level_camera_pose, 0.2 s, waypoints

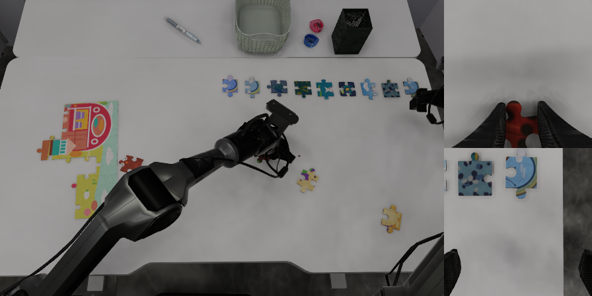R 543 783 492, 0 93 37, 100 0 0, 99. L 141 850 409, 27 90 35, 78 0 -62, 24. Camera 863, 2 91 42, 100 -2 0
R636696373500593537600500500099 L535712352527590535578500438024

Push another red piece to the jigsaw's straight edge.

L534714345530593520558499419024
